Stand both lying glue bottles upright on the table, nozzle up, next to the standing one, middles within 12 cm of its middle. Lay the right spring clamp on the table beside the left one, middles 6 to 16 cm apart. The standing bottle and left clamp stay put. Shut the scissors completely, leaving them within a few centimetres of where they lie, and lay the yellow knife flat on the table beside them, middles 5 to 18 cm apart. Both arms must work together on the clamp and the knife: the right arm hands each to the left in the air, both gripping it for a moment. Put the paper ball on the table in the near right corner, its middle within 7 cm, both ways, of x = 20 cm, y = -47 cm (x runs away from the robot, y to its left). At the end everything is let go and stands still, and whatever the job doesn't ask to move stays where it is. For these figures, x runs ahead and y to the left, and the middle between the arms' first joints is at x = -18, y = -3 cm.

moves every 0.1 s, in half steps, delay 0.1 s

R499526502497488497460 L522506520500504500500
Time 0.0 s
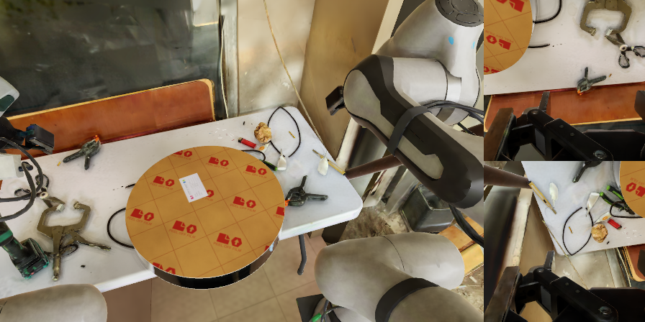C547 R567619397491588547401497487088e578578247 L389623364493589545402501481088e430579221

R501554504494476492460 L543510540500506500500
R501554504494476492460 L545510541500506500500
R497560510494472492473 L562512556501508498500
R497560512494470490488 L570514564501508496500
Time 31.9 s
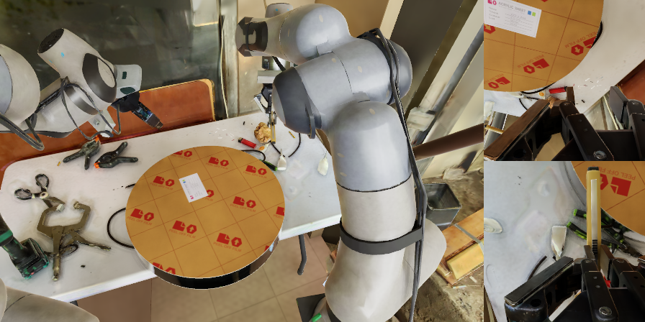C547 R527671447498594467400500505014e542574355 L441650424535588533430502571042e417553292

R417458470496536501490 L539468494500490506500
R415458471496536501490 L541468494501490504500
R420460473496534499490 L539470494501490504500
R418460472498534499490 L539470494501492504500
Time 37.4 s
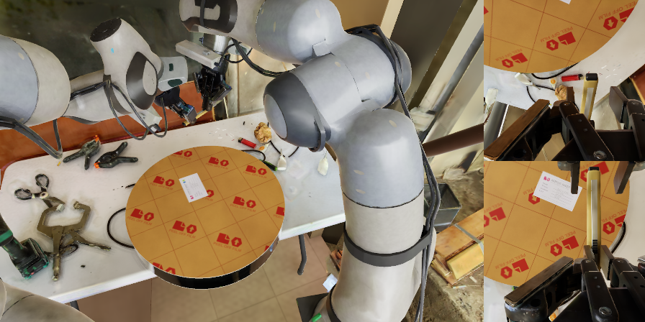C547 R477647435478594473424501565014e538568344 L465646423530589534424500565042e420553292

L512506509
L512506509
L512504509
L510502509
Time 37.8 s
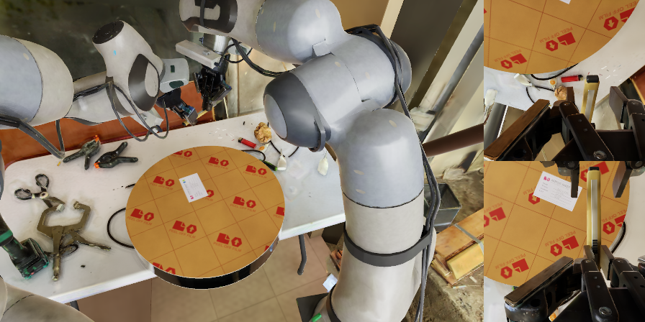C547 R477647435478594473424501565014e538568344 L465647423529589534424500566042e420553293

L510500509
L511500507505500497460
L511500507505500497460
L509500506505500497460
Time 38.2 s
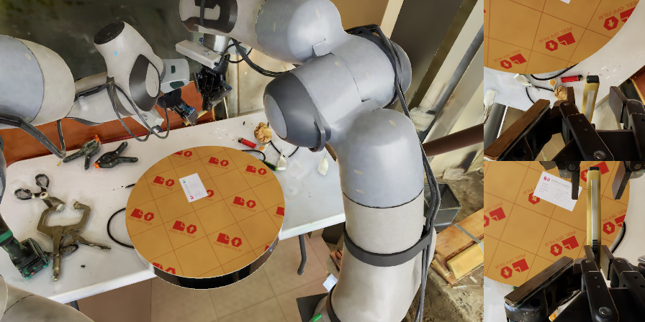C547 R477647435478594473424501565014e538568344 L466647424529589534424500566034e421553293

L507500504503500497474
L503500503501500496486
L504500501501500496486
R497500497 L502500501501500498486
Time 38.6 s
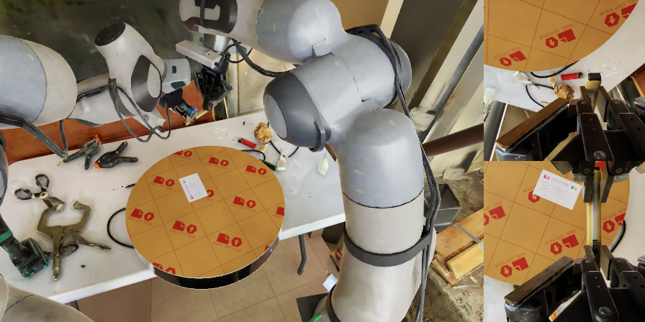C547 R477647436478594474424501565014e538568344 L467647424530589535424500565014e421553293

R495500497
R495500497
R495500497
R495500497
R495500497
R495500497
R495500497
R495498497
R495500497
R495500497
R495498497
R495498497
R495498497
R495498497
R495498497
R495498497
R495498497
R495498497499500502528
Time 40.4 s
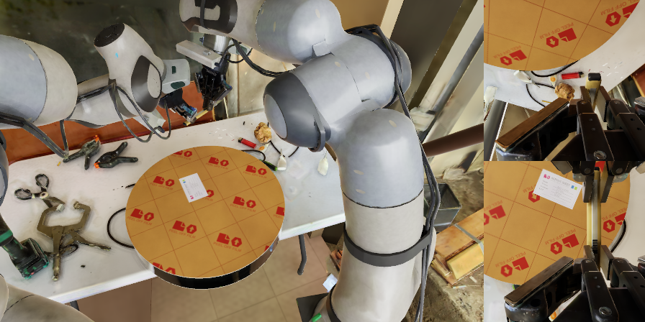C547 R477648436478594474424501565014e538568344 L467647424531589535424501565014e421553294

R497498497499500502528
R497498497499500502528
R503498503502500501519
R513498512502502499506 L499502498
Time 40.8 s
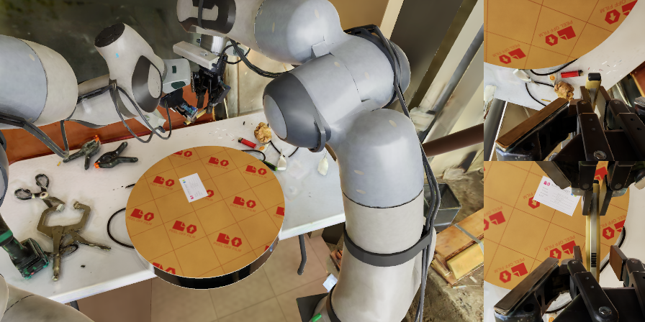C547 R474648434478593472423501564039e537568344 L467647425531588536424500565014e421553294

R519498515 L497502497
R517498515 L497502497
R513498512 L497502497
R508498508 L497502497
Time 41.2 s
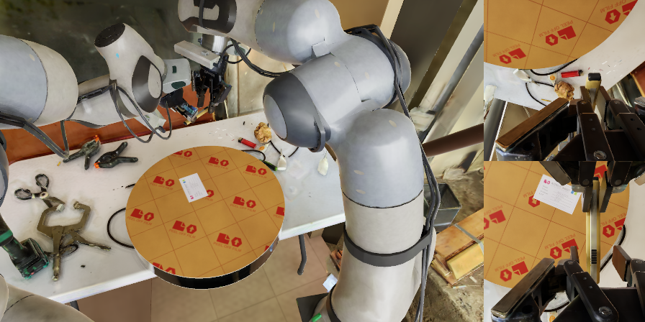C547 R476647435478593472424501565042e537568344 L467647425531588536424500565014e421553294

R503500503 L497502497
L497502497
hold
hold
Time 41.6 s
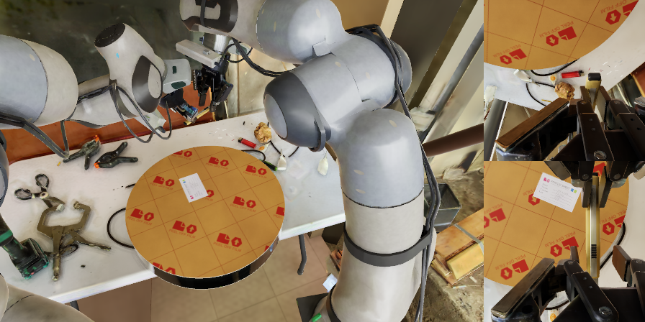C547 R476647435477594473424501565042e538568344 L467647425531588535424500566014e421553294

hold
R513498514502498499540 L482518483500498500490
R524496527502496499540 L466536466
R525494529502496499540 L464538464502496501490
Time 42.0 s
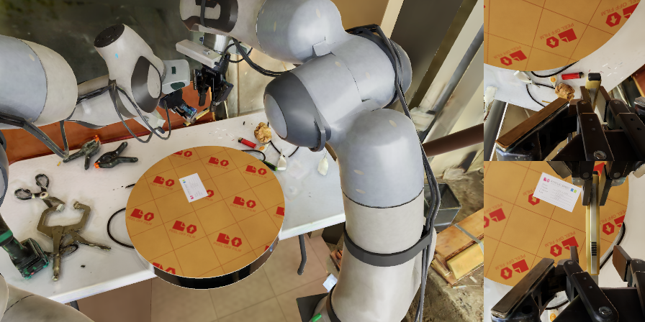C547 R477647436477594473424500565049e538568344 L466649424531589534424501565014e421553294

R533502538502490499533 L447540467501484502490
R537512539503486497520 L433536472503472505490
R534518534501484496507 L436524477503470505490
R537534539503478495500 L425524480502460507490
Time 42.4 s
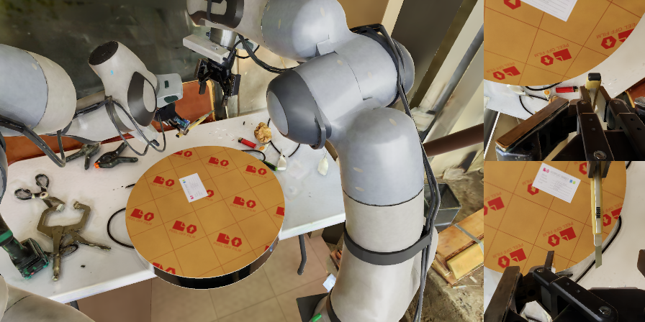C547 R481645440476594475422497562088e539568346 L459657421528589535420502560014e420553293

R541544542506472493500 L418526482500454508490
R533540533504478493500 L438514486502464509490
R532542535506476493500 L438518486502462509490
R532546535508472494500 L433520488502458509490
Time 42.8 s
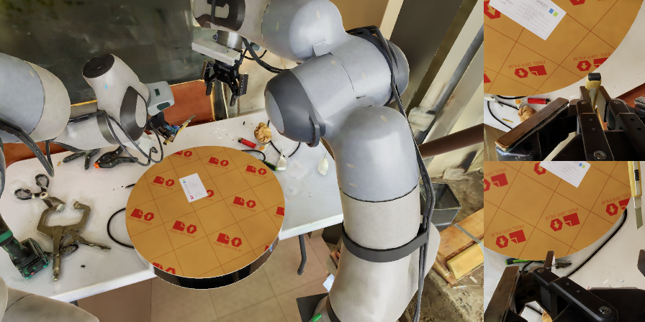C547 R486649444479595475416496554088e538570349 L449662420519591537410501543014e420553293

R525536531505476495500 L447514488502466507490
R526542534507476496500 L440520490502464507490
R531546539507472496500 L434524493502460509490
R524538533507478496500 L448518494502468507490
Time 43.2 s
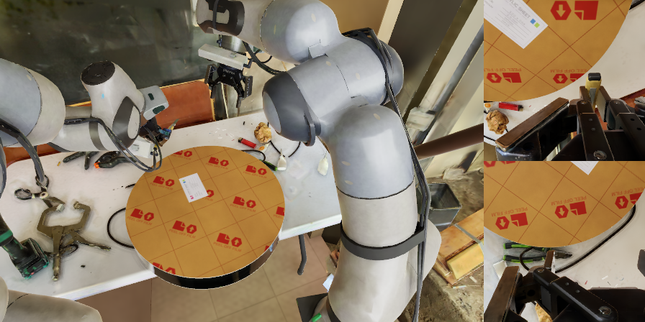C547 R490654447483595476410495543088e538572351 L439666419509592538403499525014e419553293

R528542536507476496500 L443526497502464507490
R531546539507472496500 L438532500502460507490
R524538533507476496500 L450528501505468505490
R528542534507476496500 L445534504505466503490
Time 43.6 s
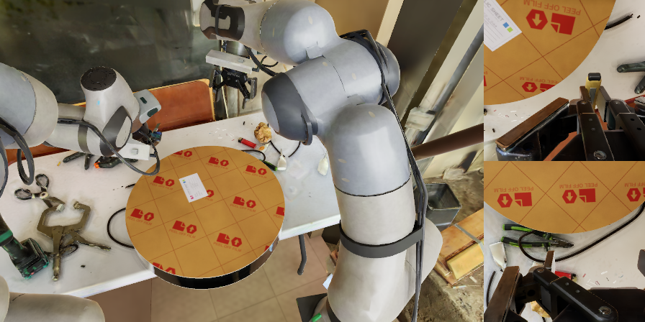C547 R494658451486596477406494532088e538574353 L429670417498593537400495506014e419553294

R530546537507474496500 L441538503505462503490
R527540532507478496500 L452532502505468503490
R528544534507476496500 L448536503505466503490
R530546535507474496500 L443538506505464503490
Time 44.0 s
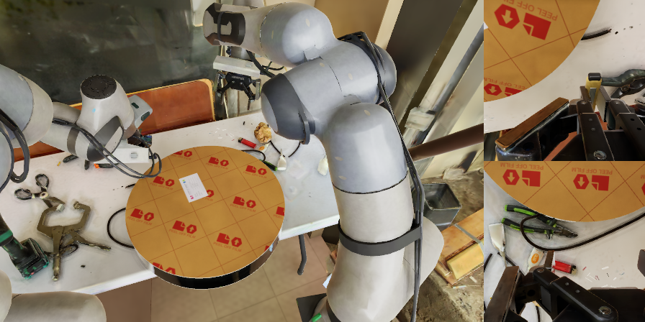C547 R498663455488597479403493521088e538576355 L419676417489593535401493487014e418554297

R527542530505476495500 L450532508506468502490
R529544530507476496500 L444534510506466502490
R531546533507474496500 L434536514508464502490
R529542530507476496500 L440532515508468502490
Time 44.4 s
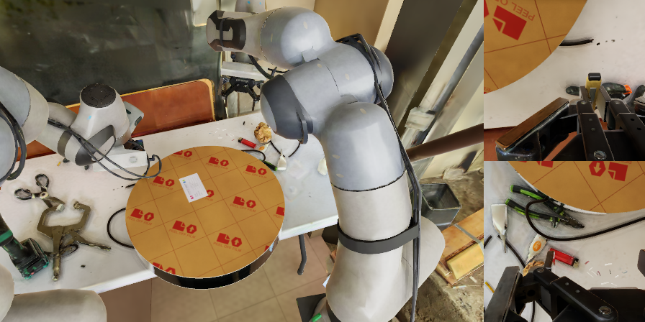C547 R501667458491598482401493510088e538577357 L410681415482593533405492469014e416555301

R530544529505476495500 L434536516508466502490
R531546531507474496500 L430538515508464500490
R530542529505476497500 L436536514508468500490
R532544529507476498500 L432538513508466500490
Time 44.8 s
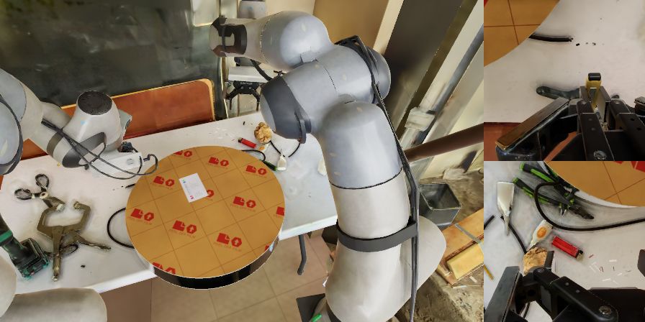C547 R505672462494599485400493498088e538579359 L399687415475592531413492452014e413556306

R534546528507476498500 L428540514510466501490
R530544527507476496500 L432538513510468501490
R531546525505476495500 L430542515510466501490
R531548525505474495500 L428544514512466501490
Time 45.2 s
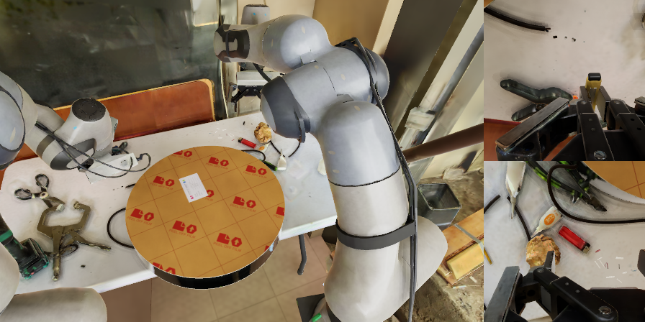C547 R509676466495599488401494486088e538581360 L388693414469591528423494436014e411559312

R529546524505476497500 L434542516512468501490
R533546525505476497500 L432546515512468501490
R535546526507474498500 L434550516513468499490
R533546523507476498500 L436550516513470499490
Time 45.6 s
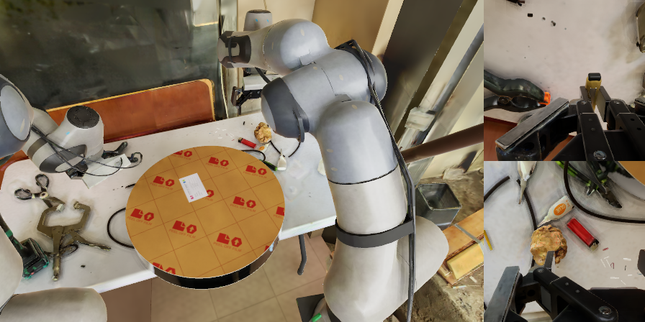C547 R513681470497600491403494475088e539582362 L376699414464590524437495422014e408562318

R533548523507474498500 L454564519511478499490
R533548523505474495500 L472572520509486498490
R531544523505476495500 L487574519507492498490
R531546523505476495500 L501562519506496500490
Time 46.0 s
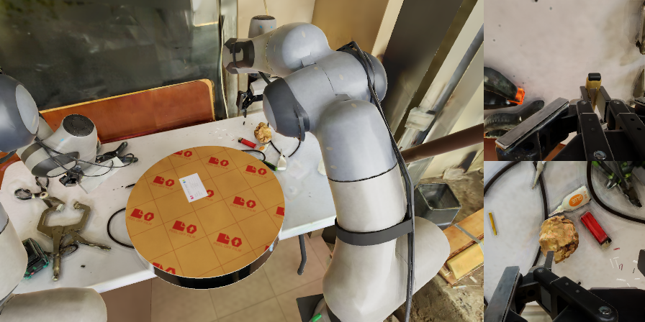C547 R517686473498600494407496463088e540584364 L367707413460589521448498414014e406566325

R529544522505478497500 L507544520
R528542520505478497500 L513526520506502500490
R523534514503484497500 L514512518506504500490
R520530511503486497500 L512504516506504500490
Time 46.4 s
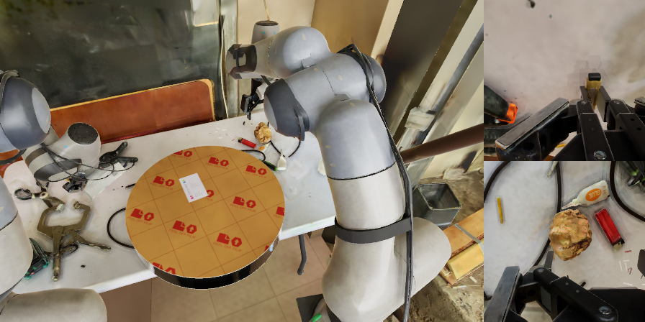C547 R520690476499600497411498454088e540585366 L366715414460589520451498413014e405571331

R516528510503488497500 L511502511506504500490
R516528510502486499500 L511504511506504500490
R518530509501486498500 L514506510504504499490
R520530509501488498500 L514508510504504499490
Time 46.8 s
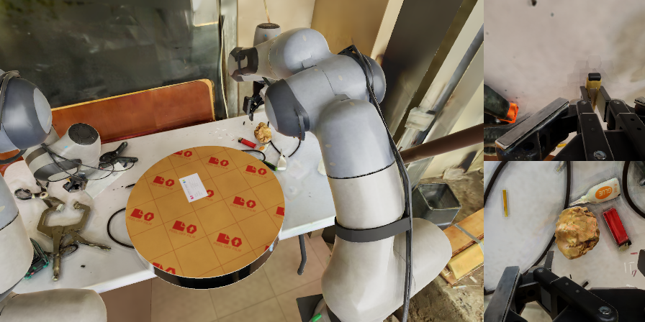C547 R522692478499600499414498449088e541586367 L365715415460589521451498413014e405571331

R518530509501490496500 L514508510504504499490
R514524508501492496500 L513508512504504499490
R509520504501494496500 L513506512504504499490
R505518503 L513504512504504499490
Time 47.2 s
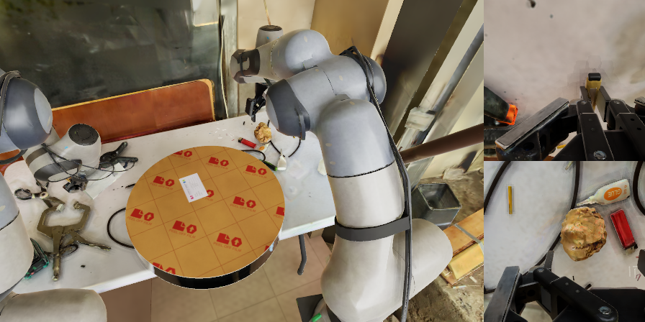C547 R524693479499600499416499446088e541587368 L365715414460589521450498413014e405571331

R506516502 L513504512504504499490
R508516502 L514504510504504499490
R508516502 L512504509504504499490
R506512502 L509504506
